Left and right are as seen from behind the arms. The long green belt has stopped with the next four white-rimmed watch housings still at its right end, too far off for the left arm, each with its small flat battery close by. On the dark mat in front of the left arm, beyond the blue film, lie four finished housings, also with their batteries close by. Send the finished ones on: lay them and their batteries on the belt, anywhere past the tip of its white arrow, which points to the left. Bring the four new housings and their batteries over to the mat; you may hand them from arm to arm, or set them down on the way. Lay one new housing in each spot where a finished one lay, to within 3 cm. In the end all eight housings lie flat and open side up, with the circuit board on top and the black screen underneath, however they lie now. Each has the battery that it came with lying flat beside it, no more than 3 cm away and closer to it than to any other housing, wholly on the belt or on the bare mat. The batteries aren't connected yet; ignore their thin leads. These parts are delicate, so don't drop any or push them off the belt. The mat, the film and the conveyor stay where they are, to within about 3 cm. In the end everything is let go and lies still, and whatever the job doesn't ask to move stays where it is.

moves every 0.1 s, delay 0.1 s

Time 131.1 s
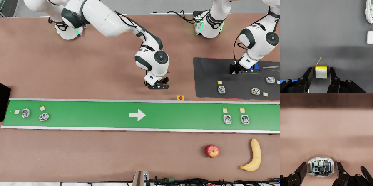C570 R520762356499600500400499499064e425655417 L655762378499600500400499499038e632597434

R499493502 L499493502
R499486502 L499486501
R499474502 L501478499500496500500
R499464502 L502472497500492500500
R498458503 L507473491499485500529
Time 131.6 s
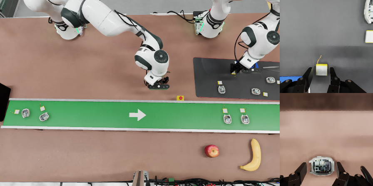C570 R520759356499600500400499499064e425653418 L655758378499600501400499496038e632596438

R498456504 L511477486499480500529
R497469505 L516484480500477500527
R497483505 L520491476501475500513
R497494506 L524496472501475499500
R497500505 L526499470501474499500
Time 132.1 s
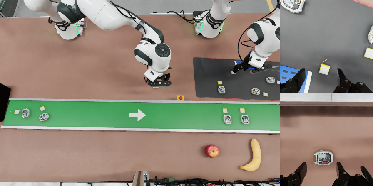C570 R521747355499600499400499500064e423648419 L658750374499600499405498470067e633594445

R498500505 L527504469502473500500
R498499504 L528509469502473500500
R499498503 L529512469503473500500
R500497503 L529514468503473500500
R500497502 L529515468503473500500
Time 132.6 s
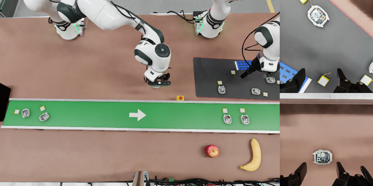C570 R520747356499600500400499500064e423647419 L665747365499600497421497439067e633595442

R499498501 L529515467503473500500
L529515467503473500500
L529515467503472500500
L528515467503472500500
L528515467502473500500
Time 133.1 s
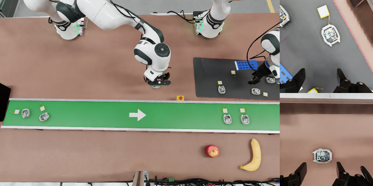C570 R520747356499600501400499499064e423646419 L673747357499600497447497416067e634598434

L526516468502475500500
L523516471502478500500
L520516474503481500500
L515516479502487500500
L513516481502491500500
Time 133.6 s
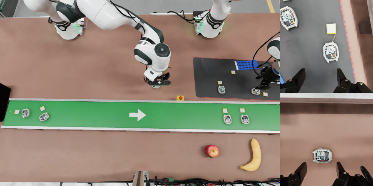C570 R520747356499600501400499499064e423646419 L680747349500600498473498404067e634601427

L512516483502493500500
L511515483502494500500
L512515483502495500500
L512515482502495500500
L512516483502495500500
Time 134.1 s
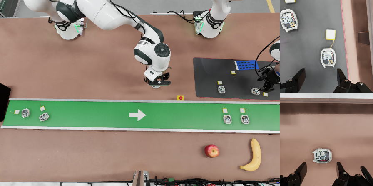C570 R520747356499600501400499499064e423646419 L682747346500600498481498402067e635602424

L510516485502496500500
L508516487502497500500
L506516489
L505516490
L505516491
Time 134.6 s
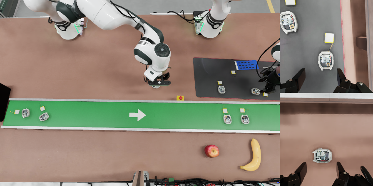C570 R520747356499600501400499499064e423646419 L684747344500600498485498401067e635603422

L505516491
L504515492
L503514495
L501511498
L499507500
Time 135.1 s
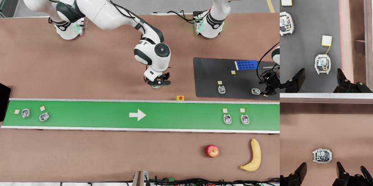C570 R520747356499600501400499499064e423646419 L685750342501600499487499401067e635605419

L498502501
L497498501
L497496501
L497496501
L497496502
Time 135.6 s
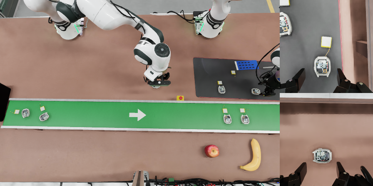C570 R520747356499600501400499499064e423646419 L685752342501600500486500401067e635607417

L498496502
L498496502
L498496502
L498497502
L498498503
L498499503
L498500504
L499501503
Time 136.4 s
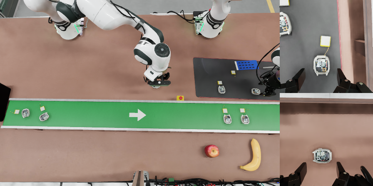C570 R520747356499600501400499499064e423646419 L685751341500600500486500401067e635606417

L499501502
hold
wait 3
L501507499
L501514499499498500500
L501520499
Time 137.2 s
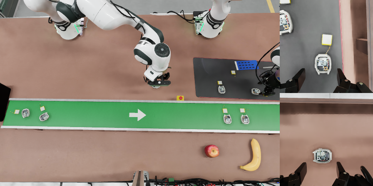C570 R520747356499600501400499499064e423646419 L684751342500600500486500401067e635606418

L503524499500497499500
L506525498500497499500
L507525497
L507524496
L508522496
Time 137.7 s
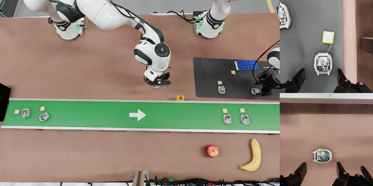C570 R520747356499600501400499499064e423646419 L683755343499600499489498401067e635607416

L508520496
L508519495
L508518495
L508516495
L508514494
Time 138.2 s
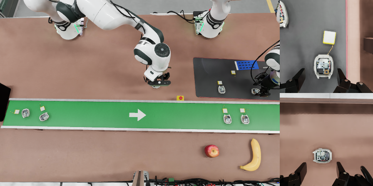C570 R520747356499600501400499499064e423646419 L683759344499600499489498401067e636609414

L508512494
L508511494
L508511494
L508511494
L507510494
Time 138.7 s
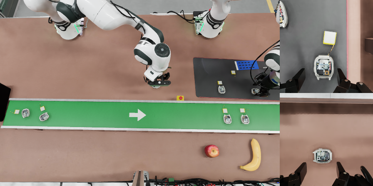C570 R520747356499600501400499499064e423647419 L683760344499600499489498401067e636610413

L506508494
L504505495
L502501497
hold
L499497501
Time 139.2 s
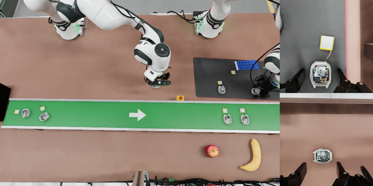C570 R520747356499600501400499499064e423647419 L685763342500600499489499401067e636612410

L498497502
L498497502
L498497502
L498497502
L498497502
L498497502
L498497502
L498497502500500500460
L498497502500500500460
L498498502500500500460
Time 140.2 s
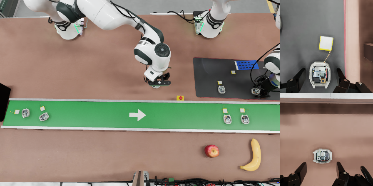C570 R520747356499600501400499499064e423647419 L685763341500600499489499401056e636612410

L498499503501500500460
L498499503501500500460
L498500503501500500460
L499500502501500500460
L499499502
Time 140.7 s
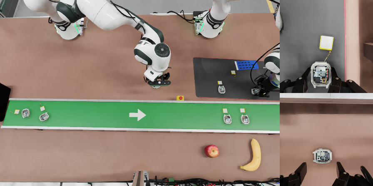C570 R520747356499600501400499499064e423647419 L685762342500600499489499401042e636612411

hold
hold
hold
L501493500
L502486501
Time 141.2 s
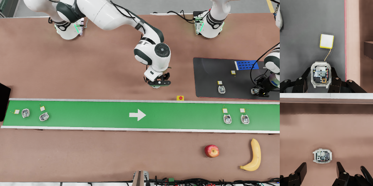C570 R520747356499600501400499499064e423647419 L684762342499600499489499401042e636611411

L502474499500505499490
L502464498500509499490
L501459494500516499490
L500457491500522500490
L499459486500526500490
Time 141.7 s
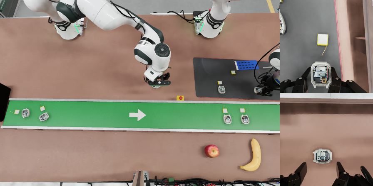C570 R520747356499600501400499499064e423647419 L683752340499600499480499402042e635607416

L500462481500528499490
L501467473500529499490
L501471467500529498490
L500477460500529498490
L499482456501529498490
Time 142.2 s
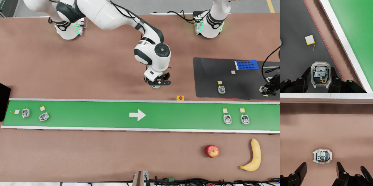C570 R520747356499600501400499499064e423647419 L681738334498600498448498415042e635603422

L499488453501529498490
L501494451501529498490
L504502449501529498490
L506508447502529498490
L506511446502529498490
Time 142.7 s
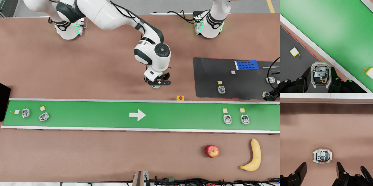C570 R520747356499600501400499499064e423647419 L676730321498600498421497438042e634605419

L506512444502529498490
L505513444501529499490
L504513444501529499490
L504516445501528499490
L505519449501526499490
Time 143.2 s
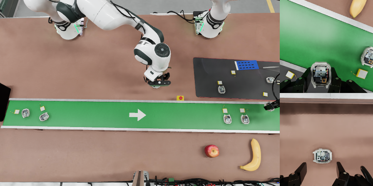C570 R520747356499600501400499499064e423647419 L674729306498600499405498470042e636612410

L506520457501521499490
L507525466501517499490
L508527474501513499490
L508528479500511500490
L507525482500509500490
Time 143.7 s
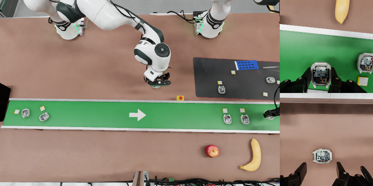C570 R520747356499600501400499499064e423647419 L673733296499600500400499493042e637620403

L508523485500506500490
L508521485500504499490
L508521486
L507521486
L507521486
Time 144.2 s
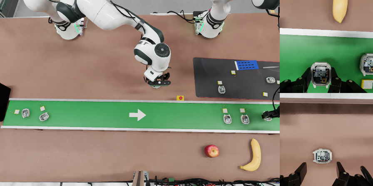C570 R520747356499600501400499499064e423647419 L673737295499600501400499498042e638623401

L507522486
L507520486
L507517486
L507515486
L507514486
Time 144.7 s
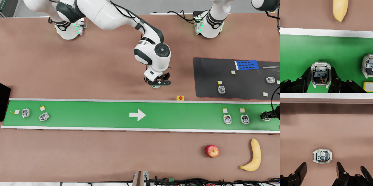C570 R520747356499600501400499499064e423647419 L673739295499600502400499498042e638624400

L507513486
L507514486
L507513487
L505510490
L503505494
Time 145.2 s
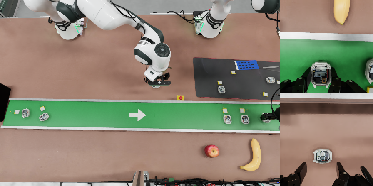C570 R520747356499600501400499499064e423647419 L674742293499600501400499499042e639626398

L501500497
L500498499
L499499501
L499499502
L499499502
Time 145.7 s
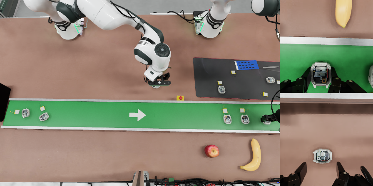C570 R520747356499600501400499499064e423647419 L675743291499600500400499500042e640628397

L499499502
L499499502
L499499502
L499499502
L499499502
L499499502500500501517
L499499502500500501517
L499499502500500501517
L499499502500499501510
L499499502
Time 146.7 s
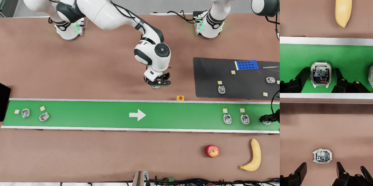C570 R520747356499600501400499499064e423647419 L675743291499600500400499500059e640628397

L499499502
L499499502
L499499502
L498499502
L498499502
L497499502
R500493500 L497492502
R500486500 L497485502
R495475499 L493475503500503500500
R490466499500499500500 L488468505500505500500
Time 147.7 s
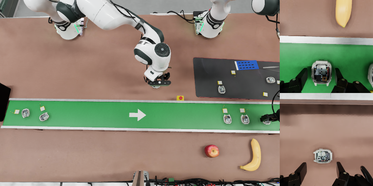C570 R520746356499600500400499499064e422646419 L675741292499600500400499500059e640627398

R475468496500497500484 L476472511500510500508
R461473494500496501484 L466479517500513500508
R455483495501495501485 L466487519501512499508
R450489494501495500500 L464494521501513498500
R449493494501495499500 L464498520500513497500
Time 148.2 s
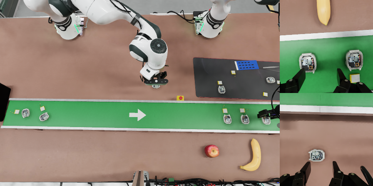C570 R513736353498600499400498498049e418637419 L665732295496600500401496510067e637619403

R449496496501495499500 L465501519500513496500
R448496497501494499500 L464501520499513496500
R448496498501494498500 L464501520499514496500
R450495498501494498500 L465500519499514496500
R450495499501494497500 L466499519499514496500
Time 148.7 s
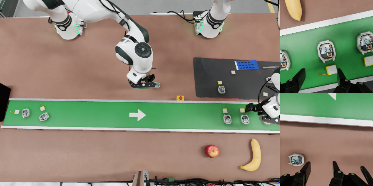C570 R495734347497600499400497494049e409626419 L648733302496600502403495524067e632613408

R450495499501494497500 L466499518498514496500
R451496499501494497500 L466499517498514497500
R451496499501494497500 L466499517498514497500
R451496498501494497500 L465499517498514497500
R453497498500495497500 L467499516498513497500
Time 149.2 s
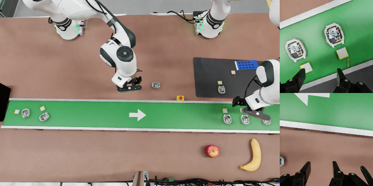C570 R477734343497600500401497489049e400618420 L633733309496600502408495539067e628608414

R453497498500495497500 L466499516498513497500
R453497498500494497500 L465499516498513497500
R453497498500494498500 L466499515498514497500
R453496497500494498500 L465499515498514497500
R453496496499494497500 L465499514497514497500
